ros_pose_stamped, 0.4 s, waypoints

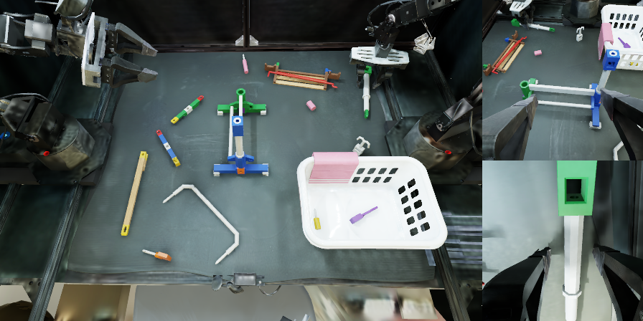R 246 -368 13, 2 -1 -100, -18 -98 0, 38. L 29 178 296, 14 -92 -36, -99 -16 4, 59. Camera -399 -5 674, 50 2 -87, 1 -100 -2
right_pose: {position: {x: 0.2458, y: -0.3681, z: 0.0133}, orientation: {x: 0.996, y: -0.090, z: 0.008, w: 0.003}}
right_gripper: {position: 0.0376}
left_pose: {position: {x: 0.0293, y: 0.1779, z: 0.2957}, orientation: {x: 0.636, y: -0.527, z: 0.419, w: 0.377}}
left_gripper: {position: 0.0589}

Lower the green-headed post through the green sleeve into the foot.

right_pose: {position: {x: 0.2458, y: -0.3681, z: 0.0133}, orientation: {x: 0.996, y: -0.090, z: 0.010, w: 0.003}}
right_gripper: {position: 0.0000}
left_pose: {position: {x: 0.0291, y: 0.1779, z: 0.2957}, orientation: {x: 0.636, y: -0.527, z: 0.419, w: 0.377}}
left_gripper: {position: 0.0593}
